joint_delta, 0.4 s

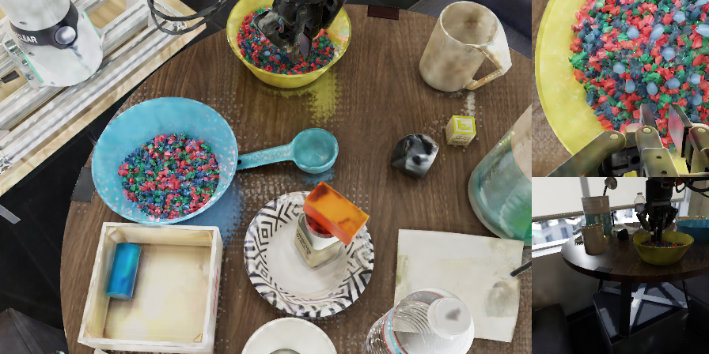R joints 2 -8 15 -129 1 121 33, 477 148 57, -2 0 -100, 28 96 -1, 18. Camera 742 -225 567, -29 34 -89, 76 65 0

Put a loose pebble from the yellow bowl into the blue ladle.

R499497500474494532501501
